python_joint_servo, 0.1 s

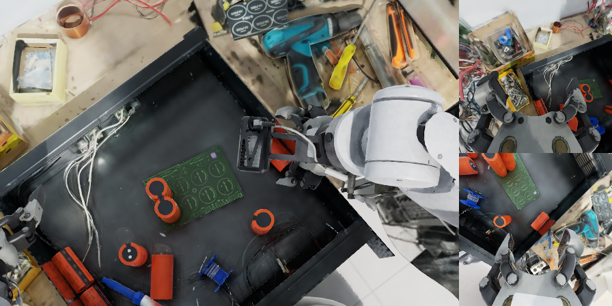R joints -75 -53 72 -126 -49 -22 87, 366 -162 160, 35 32 -88, 84 -52 14, 94. L joints 89 -85 -93 -126 77 -7 -63, 463 238 217, 81 -14 -57, -15 -99 3, 121. Camera 228 -3 920, 22 -10 -97, -44 -90 0
right.servo_j([-1.304, -0.933, 1.261, -2.200, -0.854, -0.384, 1.520])
right.gripper.move(0.094)
left.servo_j([1.545, -1.488, -1.629, -2.194, 1.343, -0.123, -1.098])
left.gripper.move(0.121)

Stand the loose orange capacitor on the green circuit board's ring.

right.servo_j([-1.139, -0.821, 1.049, -2.175, -0.761, -0.356, 1.526])
right.gripper.move(0.086)
